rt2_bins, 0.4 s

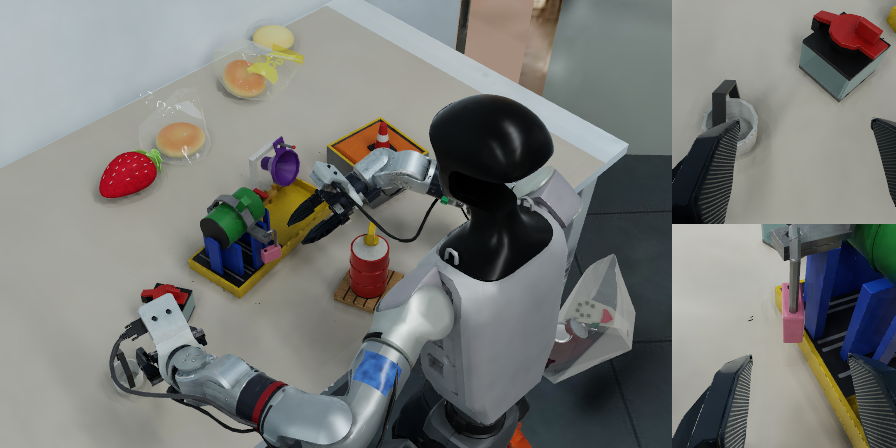R 335 49 83, 16 91 -38, 98 -18 0, 43. L 265 361 127, 84 -17 -52, -17 -98 5, 59. Camera -424 649 1089, 52 -47 -72, -67 -74 0

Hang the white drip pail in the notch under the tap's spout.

0 131 87 141 148 123 108 120 132 150 98 138 152 156 71
